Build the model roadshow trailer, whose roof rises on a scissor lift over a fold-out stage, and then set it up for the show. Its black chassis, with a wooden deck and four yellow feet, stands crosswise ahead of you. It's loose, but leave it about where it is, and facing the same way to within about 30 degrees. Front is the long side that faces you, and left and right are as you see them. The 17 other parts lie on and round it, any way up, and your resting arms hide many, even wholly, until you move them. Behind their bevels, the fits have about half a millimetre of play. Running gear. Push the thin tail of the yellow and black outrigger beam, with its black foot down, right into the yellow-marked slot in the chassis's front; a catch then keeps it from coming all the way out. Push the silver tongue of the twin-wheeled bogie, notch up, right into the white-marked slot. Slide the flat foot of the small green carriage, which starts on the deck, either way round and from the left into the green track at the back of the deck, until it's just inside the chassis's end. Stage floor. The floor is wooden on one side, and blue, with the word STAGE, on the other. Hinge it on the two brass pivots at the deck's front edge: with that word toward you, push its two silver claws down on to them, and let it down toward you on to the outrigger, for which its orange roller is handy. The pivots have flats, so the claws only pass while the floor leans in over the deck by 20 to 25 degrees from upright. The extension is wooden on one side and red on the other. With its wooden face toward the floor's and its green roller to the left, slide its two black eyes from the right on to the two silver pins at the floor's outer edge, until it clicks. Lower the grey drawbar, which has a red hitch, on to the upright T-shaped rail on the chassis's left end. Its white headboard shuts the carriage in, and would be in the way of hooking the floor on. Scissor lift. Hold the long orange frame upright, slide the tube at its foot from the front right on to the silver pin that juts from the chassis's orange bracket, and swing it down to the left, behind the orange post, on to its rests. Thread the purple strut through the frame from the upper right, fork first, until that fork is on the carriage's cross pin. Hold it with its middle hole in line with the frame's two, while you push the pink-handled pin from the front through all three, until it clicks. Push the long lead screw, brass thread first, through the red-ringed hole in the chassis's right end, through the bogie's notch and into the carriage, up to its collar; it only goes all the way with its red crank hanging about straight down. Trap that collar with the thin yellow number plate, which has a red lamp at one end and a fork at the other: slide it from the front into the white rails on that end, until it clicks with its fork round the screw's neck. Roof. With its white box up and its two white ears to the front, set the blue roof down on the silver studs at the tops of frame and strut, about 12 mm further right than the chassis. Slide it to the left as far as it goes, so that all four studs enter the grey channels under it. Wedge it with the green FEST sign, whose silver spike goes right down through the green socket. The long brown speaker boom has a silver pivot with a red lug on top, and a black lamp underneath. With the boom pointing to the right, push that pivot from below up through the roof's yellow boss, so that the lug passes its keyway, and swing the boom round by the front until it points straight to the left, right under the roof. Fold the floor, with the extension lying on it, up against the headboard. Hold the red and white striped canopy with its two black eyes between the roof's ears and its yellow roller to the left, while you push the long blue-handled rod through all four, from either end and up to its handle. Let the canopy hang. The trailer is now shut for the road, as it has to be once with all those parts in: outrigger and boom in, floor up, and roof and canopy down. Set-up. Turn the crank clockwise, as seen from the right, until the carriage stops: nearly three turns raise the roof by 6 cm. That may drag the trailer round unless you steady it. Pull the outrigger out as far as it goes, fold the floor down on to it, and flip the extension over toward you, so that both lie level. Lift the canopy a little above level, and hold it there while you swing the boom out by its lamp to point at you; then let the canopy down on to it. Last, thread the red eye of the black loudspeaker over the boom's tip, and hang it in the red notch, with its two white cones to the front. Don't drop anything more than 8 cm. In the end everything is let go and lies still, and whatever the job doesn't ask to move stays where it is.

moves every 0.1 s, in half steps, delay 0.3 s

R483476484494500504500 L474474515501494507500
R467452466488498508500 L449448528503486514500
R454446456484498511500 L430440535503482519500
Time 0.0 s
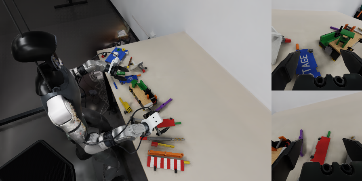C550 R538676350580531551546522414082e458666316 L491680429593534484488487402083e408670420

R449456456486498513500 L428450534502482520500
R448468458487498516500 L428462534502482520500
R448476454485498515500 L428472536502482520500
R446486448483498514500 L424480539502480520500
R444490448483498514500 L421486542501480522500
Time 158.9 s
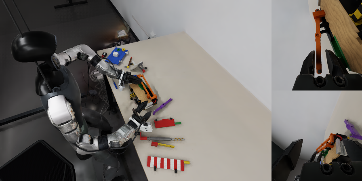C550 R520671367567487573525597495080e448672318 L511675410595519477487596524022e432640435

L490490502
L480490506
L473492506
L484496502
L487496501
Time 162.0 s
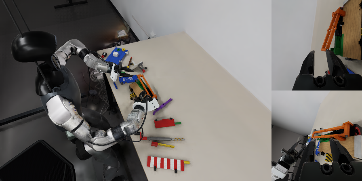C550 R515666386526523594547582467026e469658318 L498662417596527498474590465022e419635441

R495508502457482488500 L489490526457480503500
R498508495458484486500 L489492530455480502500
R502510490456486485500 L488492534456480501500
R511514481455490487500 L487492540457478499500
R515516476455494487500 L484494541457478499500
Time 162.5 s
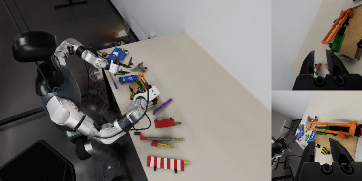C550 R512666389514549586561564454026e477649322 L495662422595532504478573435022e413634442

R521522468454498486500 L484494543457478499500
R524524465454500486500 L482494547458476497500
R532530457454504486500 L478492545459476495500e466498498
R537536451454508485500 L475492548459476495500
R543546442455510483500e506472502 L474486550460478491500
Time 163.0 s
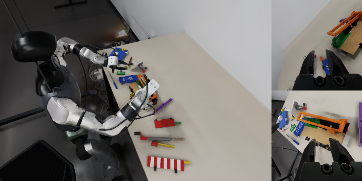C550 R514669385515571569570542442026e481641325 L491662431593535510489553416022e407633442

R545552441457512484500e506478502 L475482548461478490500
R536536457471510487500 L484486532472484490500
R530534465476508490500 L480484531474486491500
R533528464475508487500 L477484529475486492500
R536528463475508487500 L472484534475484492500
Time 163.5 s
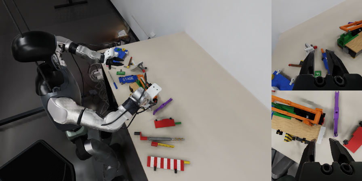C550 R520679374525587543570514430026e482636327 L484663440592536516505528404022e400630441

R528514475482506490500 L487486520483490493500
R522502484491506492500 L486486513485494494500
R513494495498504495500 L483484514485494494500
R512490498 L479484517485492494500
R511492500 L485484509488496493500
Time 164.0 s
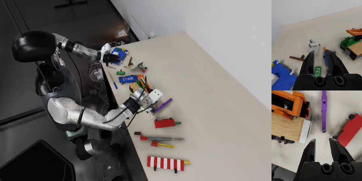C550 R524685368530591529569500428026e483636328 L480661445592535518514514402022e396625440

R509492500 L485488509489496495500
R509492500 L485492509491496496500
R506492501 L485494509489494495500
R504496500 L485492509491496496500
L490494509492496499500
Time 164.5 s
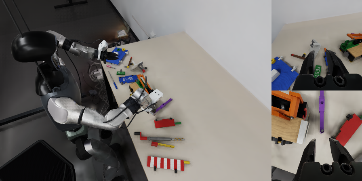C550 R525685368532591528568499427026e483636328 L476658447592533519518506402022e394621438

L492498508494498499500
Re502490496 L496502505
Re502490496 L497502507
R495504502 L497504507
R496504500 L498504506
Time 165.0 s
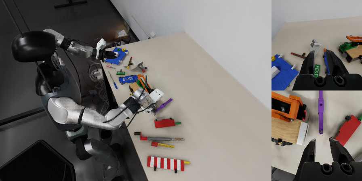C550 R526684368533590528568498427026e483636328 L474657448593532518519501402022e393619438

L498502506
L498500504
hold
hold
hold
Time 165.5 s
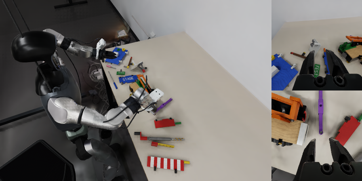C550 R526684368532590528568499427026e483635328 L474657448593533518519501402022e393619438

hold
R505516504
R509530508500500496500
R508528506
R511526500
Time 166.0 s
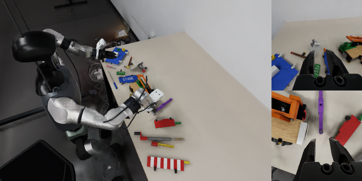C550 R526685368532590528568499427026e483635328 L474657448593533519519501402022e393619437

R509524504
R509528504
R508522501
R506514501
R506512501
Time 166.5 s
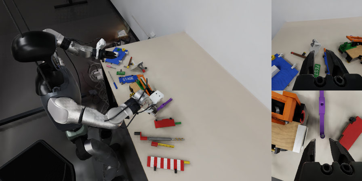C550 R527691370534590529568498426026e483637331 L474657448593533519519501402022e393619437

R506514502
R507516503
R507512503
R506506501
R504502502
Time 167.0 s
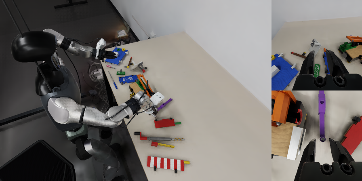C550 R528694371533590529567498426026e482638333 L474657448593533519519501402022e393619437

hold
hold
hold
hold
R502498501499498497474
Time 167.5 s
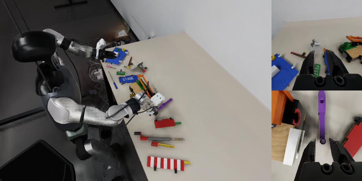C550 R529695371534590528567498426026e482639334 L474657448593533519519501402022e393619437

R502498501501500498474
R502498501500500500487
R501500498500500500491
R501500498500500500491
R500500500500500500491
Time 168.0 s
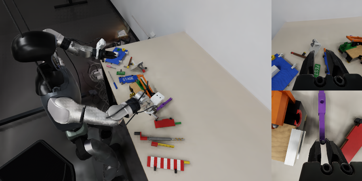C550 R529695371534590529568497427009e482639334 L474657448593533519519501402022e393619437

R498474499
R499446497
R497450501
R495474507
R495496507
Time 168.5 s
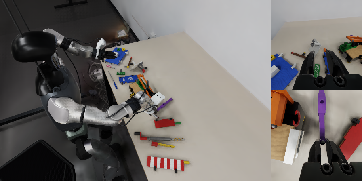C550 R530691370535590527567496426009e482638334 L474657448593533519519501402022e393619437

R498496504
R498496504
R498496504
R498496504
hold
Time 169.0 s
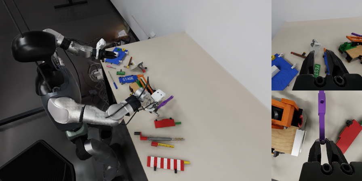C550 R529688370534590528568497427009e483635333 L474657448593533519519501402022e393619437

hold
hold
hold
R523494486495502487491 L519516482498510499540
R545490472489504476491 L537534464494520499540
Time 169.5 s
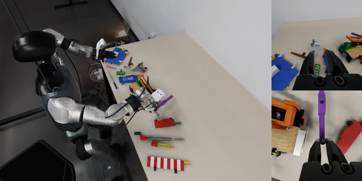C550 R529688371534590528568497426009e483635333 L474657448593533519519501402022e394620438

R550490469488504473491 L540532463496524498540
R553492464486504472491 L541532461496524500528
R556490461485504469491 L544536458496524500516
R554490460484506471490 L545538456493524501505
R552488459484506471491 L541542455494522504500
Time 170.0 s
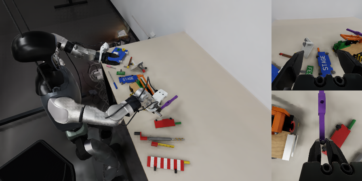C550 R536686367546586523565485426009e483635332 L480663442594533506509495400077e397629440

R551486457482504471490 L542544453491520505500
R549482462485502469490 L541542450489518504500
R548480460482502471490 L539542449489516506500
R545478461483502469490 L536544446489516506500
R542478464482502471490 L536538446489516506500
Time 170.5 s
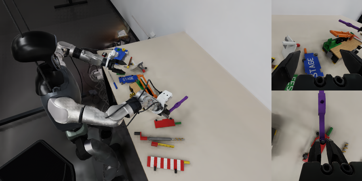C550 R547681360564575515558465426009e483635331 L490672432594533489493486401082e405640440

R541474465482500471490 L532538446488514508500
R540472467482500471490 L531538437484516511500
R538472467482500471490 L530536437484516511500
R539464465479498467490 L519520460491510507500
R542458464477496464490 L508506482497506501500
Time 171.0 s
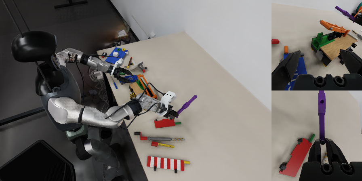C550 R556675354579561507548447430009e483635330 L497681420590537475484475405082e413648438

R541450465474494460490 L504494491
R539450471474492458490 L505490489
R533448473473490458490 L505492489
R528448480472488459490 L505490489
R523448486471486461490 L504492491
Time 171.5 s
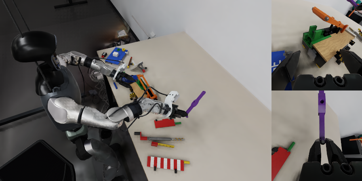C550 R564665349592539504533427440009e483635328 L499685417587539471482471406082e417651436

R518450493473486462490 L503492493
R512454498472484464490 L502496494
R508458501472482464490 L502496496
R502462505469478465490
R499468513470476468490
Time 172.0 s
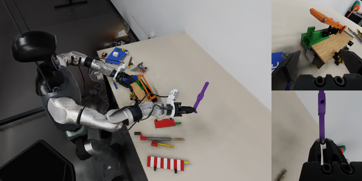C550 R569652349599512510515411457009e483634326 L499684415587538470481471406082e417651436

R494474515470476469490
R489480521471474472490
R482488523469472476490
R479496524468472478490
R474506526469470480490
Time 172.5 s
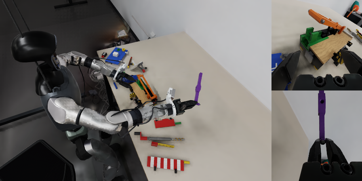C550 R568644353596492528499403475009e482634324 L499684415587538470480471406082e417651436

R470514529470466483490
R464524522469466486490
R463530521468466488490
R457540518468466493490
R453548519468464497490
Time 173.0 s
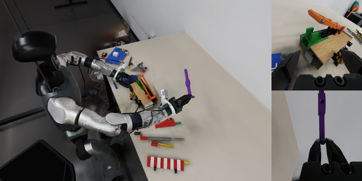C550 R562643360584486553487401493009e482634321 L499684415587538470480471406082e417651436

R450556509469466502490
R448564504470466504490
R452562495473470508490
R458558491476474509490
R467550486481482509490
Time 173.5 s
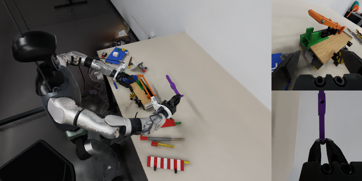C550 R550652365563499578484402512009e481633319 L499684415587538470480471406082e417651436

R479538484486488507490
R482534490489492506490
R487532494491496505490
R490528498494498504490
R493526497
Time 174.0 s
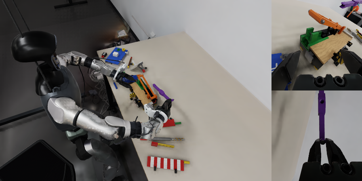C550 R544659365552510585486403520009e481633318 L499684415587538470480471406082e417651436

R494524493495502502490
R493526497
R495526496495500502490
R497522492
R501516487
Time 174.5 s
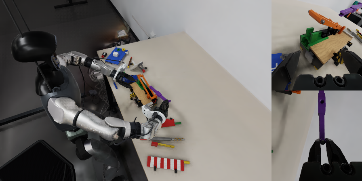C550 R542662367550512586487403521009e481634318 L499684415587538470480471406082e417651436

R501512487
R502512490
R502512490
R502512490
R504508491
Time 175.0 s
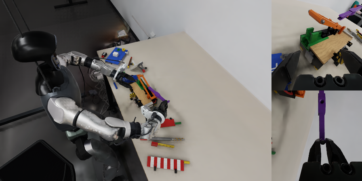C550 R541663367549513586487403522009e481634318 L499684415587538470480471406082e417651436

R502504494
R502502496
hold
hold
hold
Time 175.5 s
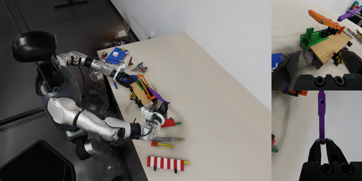C550 R541664366550514586488403523009e481635318 L499684415587538470480471406082e417651436

hold
R497502501499500497490
R493504501
R495502502
hold
hold
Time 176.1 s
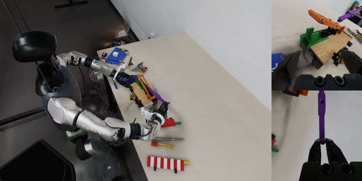C550 R541665366550514586487404523009e481634317 L499684415587538470480471406082e417651436

hold
R492504514501500498490
R485508529
R479512539
R480508541
R481508540
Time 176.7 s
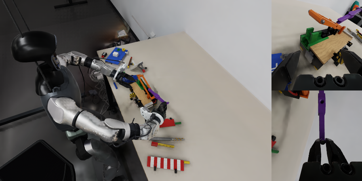C550 R539666369549514586486404524010e480634316 L499684415587538470480471406082e417651436

R482506542
R488502528
R487502529
R489502526
R489502526
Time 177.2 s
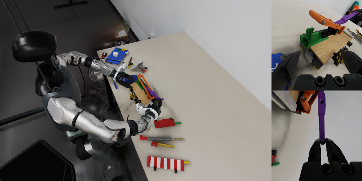C550 R534669376549514586486404524010e480635316 L499684415587538470480471406082e417651436

R492500518
R495498517
R495498517
R492500518
R491500520
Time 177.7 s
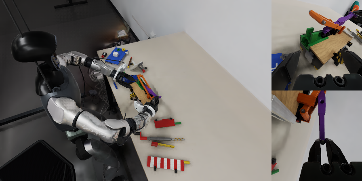C550 R533670380550514586485404524010e480636317 L499684415587538470480471406082e417651436

R491500520
R492500518
R494498513
R496496509
R498496506
